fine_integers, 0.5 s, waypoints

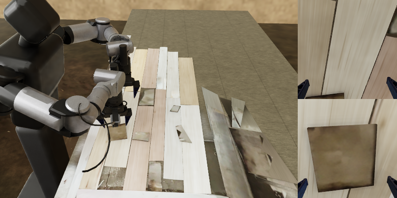R 319 8 48, 0 1 -100, -97 -25 0, 103. L 339 178 96, 0 0 -100, 97 26 0, 103. Camera 565 -887 875, -7 80 -59, 100 8 -1
31919,839,4819,-24760,19241,16,10287,33913,17801,9606,-19127,-24896,-41,10258

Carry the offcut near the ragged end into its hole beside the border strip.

32135,1027,4090,-24822,19180,-34,10322,33971,18245,9708,-19106,-24875,7,10304
